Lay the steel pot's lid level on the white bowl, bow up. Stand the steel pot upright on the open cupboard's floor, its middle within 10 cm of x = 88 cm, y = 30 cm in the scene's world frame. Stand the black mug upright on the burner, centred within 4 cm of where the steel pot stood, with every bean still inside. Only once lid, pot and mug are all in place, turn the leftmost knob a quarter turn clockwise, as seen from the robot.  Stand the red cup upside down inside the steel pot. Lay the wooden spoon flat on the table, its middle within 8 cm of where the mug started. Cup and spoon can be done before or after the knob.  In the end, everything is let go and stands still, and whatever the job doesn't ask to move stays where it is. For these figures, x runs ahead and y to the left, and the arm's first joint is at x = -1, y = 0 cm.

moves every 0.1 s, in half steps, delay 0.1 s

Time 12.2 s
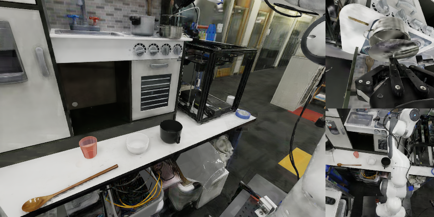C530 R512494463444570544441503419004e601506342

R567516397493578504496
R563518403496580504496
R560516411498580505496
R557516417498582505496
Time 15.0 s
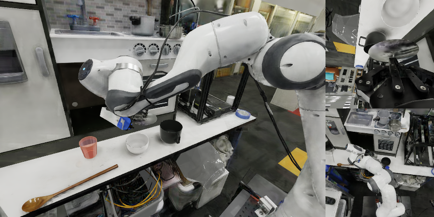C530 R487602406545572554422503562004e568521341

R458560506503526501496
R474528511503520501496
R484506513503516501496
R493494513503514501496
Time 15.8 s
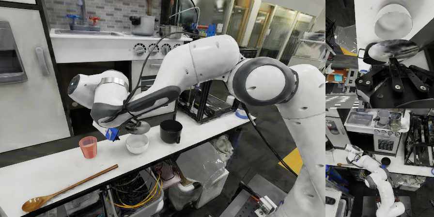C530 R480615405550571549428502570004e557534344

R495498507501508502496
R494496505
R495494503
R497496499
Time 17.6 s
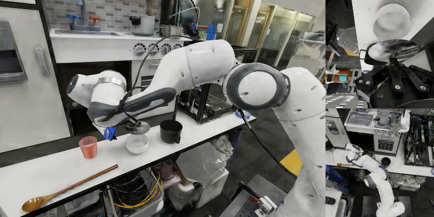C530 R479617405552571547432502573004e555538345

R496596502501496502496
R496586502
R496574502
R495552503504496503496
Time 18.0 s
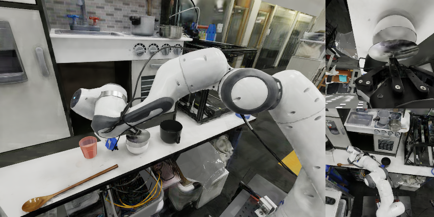C530 R480629405553571546432503573004e553541346

R493536504504496503496
R492524506504496503496
R492518506504496503496
R492514506504496503496
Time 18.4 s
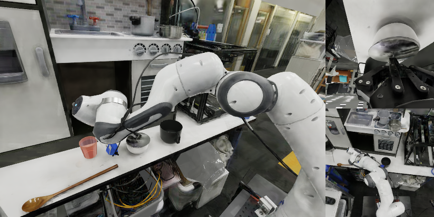C530 R480634405553571546432503573004e552543346

R492512506504496503496
R492510506504496503496
R492508506504494503496
R496506504504496503496
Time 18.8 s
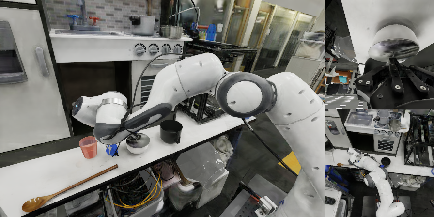C530 R480635405552572546432503573004e552543346

R497504504
hold
hold
hold
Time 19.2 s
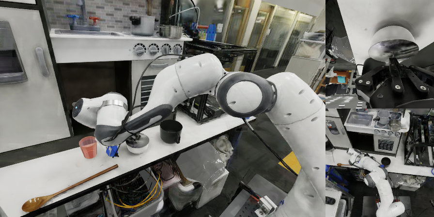C530 R479636406551571548431501572004e552543346

hold
R502500499500498500531
R499500498500498500531
R502498499500500500528
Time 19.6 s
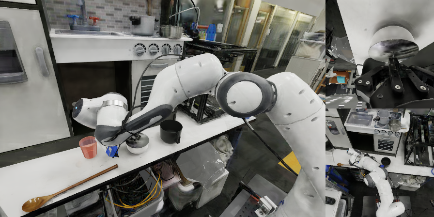C530 R479636406551571548430501572012e552543346

R503494501500500500519
R503482501500500500509
R503470501
R506442504
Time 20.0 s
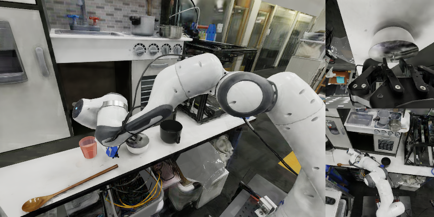C530 R478636405550572549430501571035e553543346

R513418504
R534384514498496496500
R555360519496494496500
R574342527495490494500
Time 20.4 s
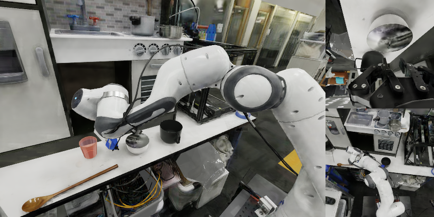C530 R478627407549571550430498571035e554539345

R589334529495488494500
R596332525493488495500
R597336523493488495500
R591338521492486497500
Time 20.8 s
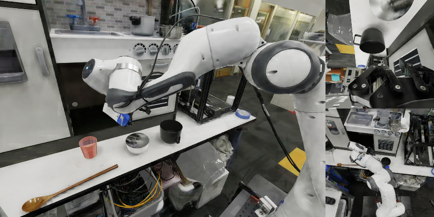C530 R487602414547570553427498568035e566524343

R590342522492486497500
R586344524492484497500
R582346526492484497500
R579348527492484497500
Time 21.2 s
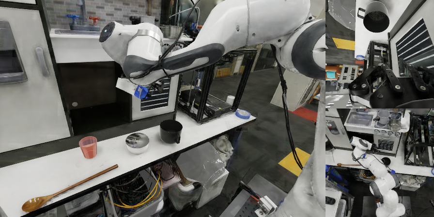C530 R502573420545570556423498563035e581511336

R575348529493484499500
R574348530493482499500
R572348531493482499500
R570346532493482499500
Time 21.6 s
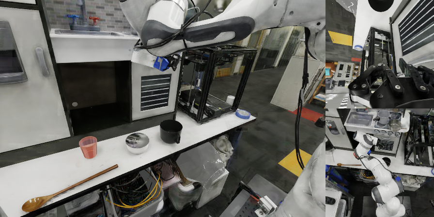C530 R514548426541569559419499558035e592505330

R566344534493484499500
R559344537491484500500
R555344542491482500500
R537360551491480500500
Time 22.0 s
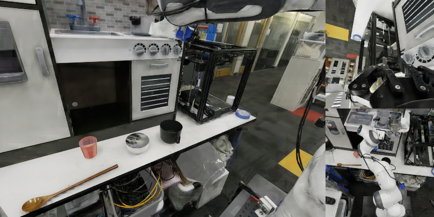C530 R527523432537568563415499552035e599502325

R521376559491478500500
R488404578490474498500
R461428596491470500500
R436454609491468500500
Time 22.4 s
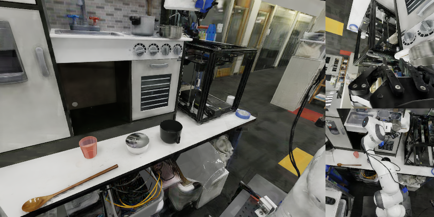C530 R533503439532568567410499544035e600502327

R424474615491468500500
R432486595491474500500
R441492575492478502500
R457496549490484503500
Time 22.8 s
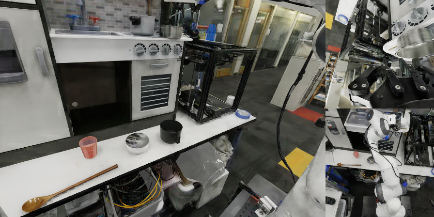C530 R527499453524568570405501532035e594506336

R470494529493490504500
R479496515493492504500
R482498509492494502500
R484502508492494502500
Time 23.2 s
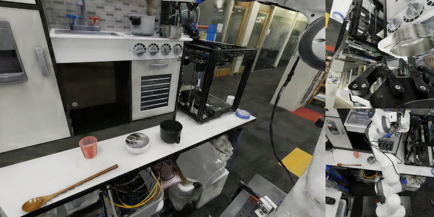C530 R524498457521568570404500529035e590508340

R486504507492494502500
R488502506494496501500
R495492503
R499482498
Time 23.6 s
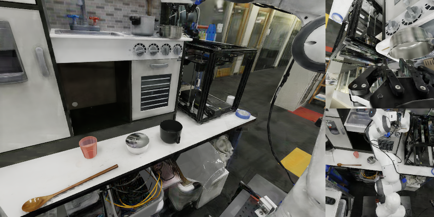C530 R522500458520570568404502526035e589509342

R502478495
R502482495
R503490496
R501498497
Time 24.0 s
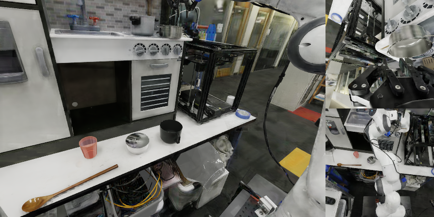C530 R522498458519571568403501526035e588510343

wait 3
R502510504502502499500
R504518507
R506536517506506499500
R511552526508508498500
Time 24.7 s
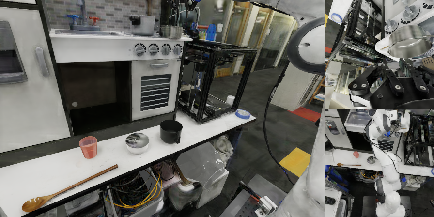C530 R522499458519571568403501526035e588510343

R515558530509508500500
R522556529511508499500
R525544523509506500500
R527536518509504500500
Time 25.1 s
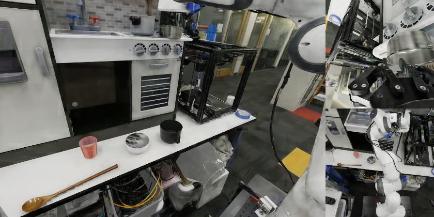C530 R521508462521571568404501528035e589510343

R525522510509504500500
R522516504509504500500
R521506501507504501465
R518502500507502501465
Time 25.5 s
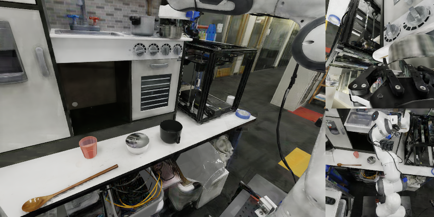C530 R522513465521570568404502529033e591509343

R518498500507502501468
R516496501507502501479
R516498501507502501489
R513498500507502501495
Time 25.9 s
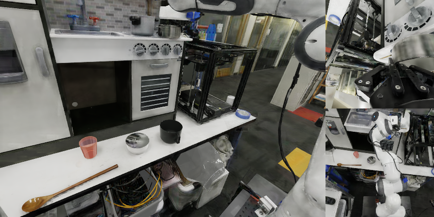C530 R523513464521570568404501529006e591508342

R513498500506502499495
R511498499504502498495
R506492499
R502482499
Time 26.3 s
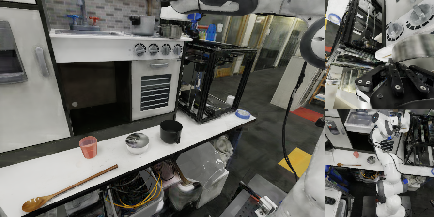C530 R524512464522568570404501529006e593507340

R498462501
R496444502
R496442502
R493450504
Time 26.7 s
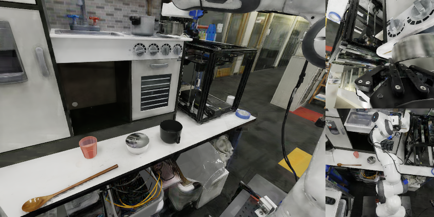C530 R526508464522567571405499530006e593507340

R486470507
R482488509
R481498512494498496495
R483502511496498496495
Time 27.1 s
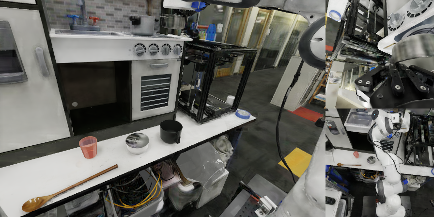C530 R526502463522567571405498530006e592508341

R487500509496498496495
R488500506496498496495
R488494506
R490484507
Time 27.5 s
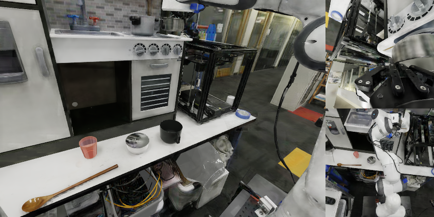C530 R525505464523568570405502530006e590509342

R496472506
R502466504503500505495
R504470498503500505495
R503482496
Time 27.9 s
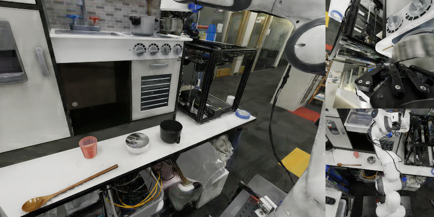C530 R524504465523568569404502530006e588511345

R501496497
R498506496
R498508496
R498508496
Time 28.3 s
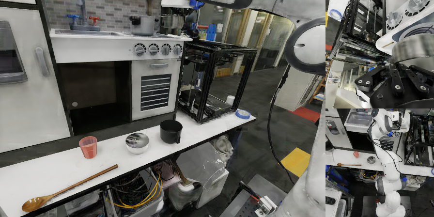C530 R524502465522568570404501530006e588511345

R499506498
R501506497
R501506497
R501504497
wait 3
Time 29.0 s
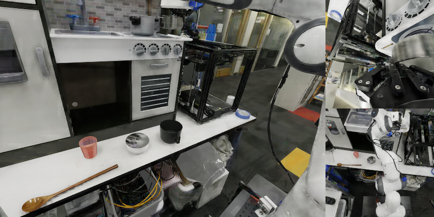C530 R524503465522568570404501529006e588511345

hold
R504498498
hold
hold
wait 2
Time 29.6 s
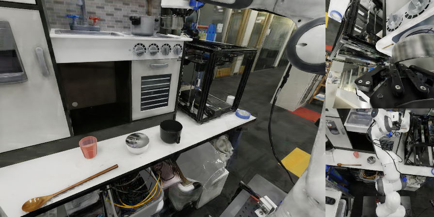C530 R524502464522568570404501529006e589510344

R500500504
hold
hold
hold
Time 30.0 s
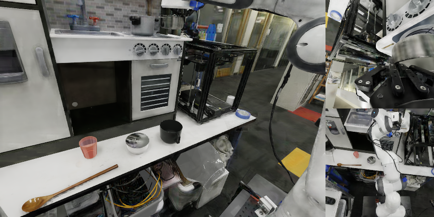C530 R525503464522568570404501530006e589510344

hold
R493500490500496500495
R488500481500490500495
R478502453499476498495
R469500426498466496495
R468500402497456495495
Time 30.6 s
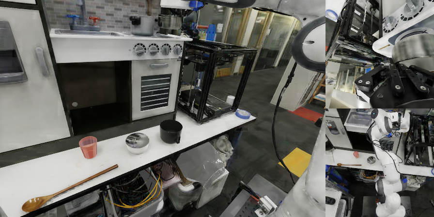C530 R521503462516568571403499523006e591508341

R467502387498450492495
R470504379497446490495
R473510379499444489495
R472512382499444489495
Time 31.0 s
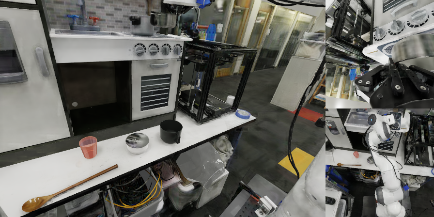C530 R513502448498569572400498499006e600502329

R471512385499444489495
R466518389502448490495
R461522392502448490495
R453544403502456490495
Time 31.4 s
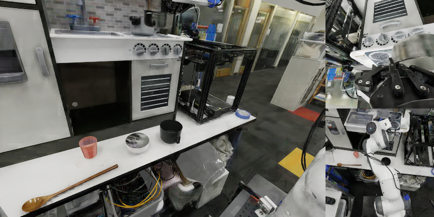C530 R507503431480570569404500472006e609500317

R449562412501462493495
R441594427501474493495
R435618439501484493495
R428640447502492495495
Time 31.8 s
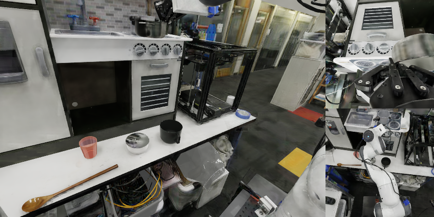C530 R499512418470571564410501457006e613499311

R425650453
R421652459504502496495
R418652463505504497495
R416650466505504497495
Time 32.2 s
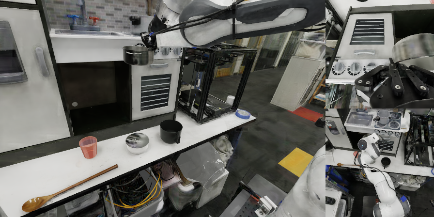C530 R490533411470572563410502456006e612499311

R412648468504504498495
R411646471
R408644473503504501495
R406644474503504501495
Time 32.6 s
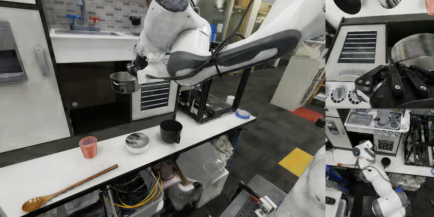C530 R478561404473572564409503459006e604500317

R403646473503504501495
R400640479
R394632489504504503495
R390612513504504503495
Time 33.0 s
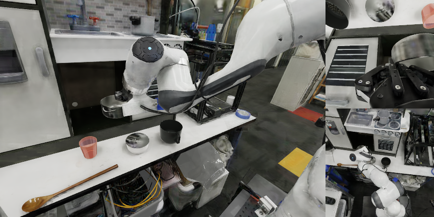C530 R468586398475572565408503461006e593504326

R387598535505504502495
R387578569504504500495
R388566593506504499495
R389550617507504501495
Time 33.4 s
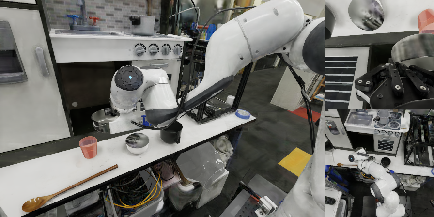C530 R457603400475573564408502462006e581512337

R388542633507502501495
R389536639508500498495
R386534643508498498495
R391536634510498497495
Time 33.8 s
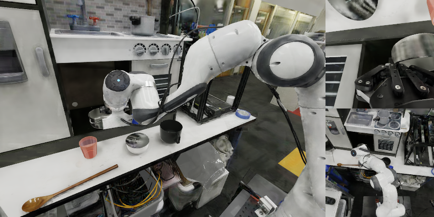C530 R446610417476573564407501464006e570523348

R397540624507498496495
R414542595507498496495
R429542572506498495495
R447538547506498495495
